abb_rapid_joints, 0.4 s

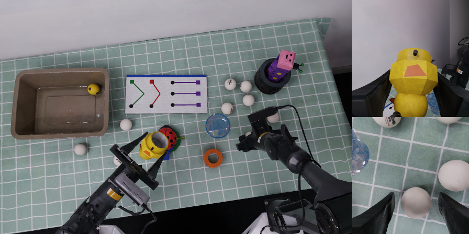R joints 8 87 -26 1 17 -5, 245 -262 26, 26 5 -97, 21 -98 1, 59. L joints -39 68 -15 13 -59 -2, 225 47 284, 62 -78 12, -76 -63 -15, 58. Camera 123 6 1002, 22 -3 -97, -14 -99 0
T_ROB_R: MoveAbsJ [8.4,87.2,-26.3,1.2,17.2,-5.5], vmax, fine, tool0;
T_ROB_R: g_MoveTo 58.9;
T_ROB_L: MoveAbsJ [-39.5,68.4,-14.8,13.3,-58.5,-1.6], vmax, fine, tool0;
T_ROB_L: g_MoveTo 58.4;

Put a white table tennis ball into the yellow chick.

T_ROB_R: g_MoveTo 46.2;
T_ROB_L: g_MoveTo 48.3;
